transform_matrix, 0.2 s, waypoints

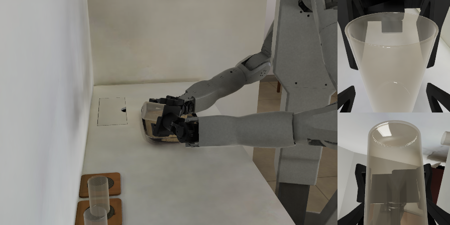R 509 220 264, 13 97 22, 18 20 -96, 65. L 540 253 280, 67 -75 -2, 20 21 -96, 89. Base. Camera 266 1529 813, 16 -91 -38, -98 -18 0
right matrix: 0.975 0.179 0.129 0.509 -0.165 0.200 0.966 0.220 0.147 -0.963 0.225 0.264; gripper: 0.065
left matrix: -0.719 0.201 0.666 0.540 -0.633 0.209 -0.746 0.253 -0.289 -0.957 -0.023 0.280; gripper: 0.089
base: 0.000 0.000 0.000

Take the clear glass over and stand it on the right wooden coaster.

right matrix: 0.975 0.179 0.129 0.509 -0.165 0.199 0.966 0.220 0.147 -0.963 0.224 0.264; gripper: 0.050
left matrix: -0.716 0.198 0.669 0.552 -0.634 0.217 -0.743 0.246 -0.292 -0.956 -0.030 0.278; gripper: 0.090
